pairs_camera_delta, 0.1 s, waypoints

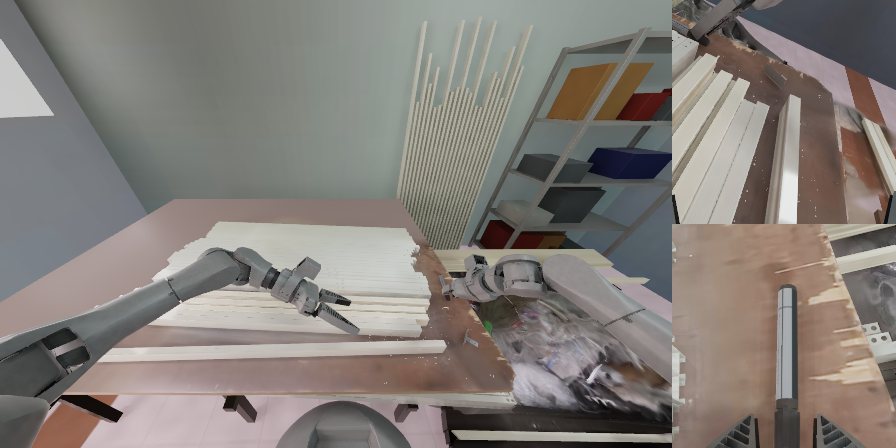R 439 269 726, 5 46 89, 97 18 -14, 32. L 44 266 549, 87 47 14, 8 14 -99, 118. Base. Camera 652, 0 -84 -54

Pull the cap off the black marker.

R: position x=+0 y=+3 z=+4 rotation rx=+0.7 ry=+0.3 rz=-0.3 grip=+1 | L: position x=+1 y=+0 z=-1 rotation rx=+0.0 ry=+0.0 rz=+0.0 | base forward=-1 left=+0 turn_left=-0.1
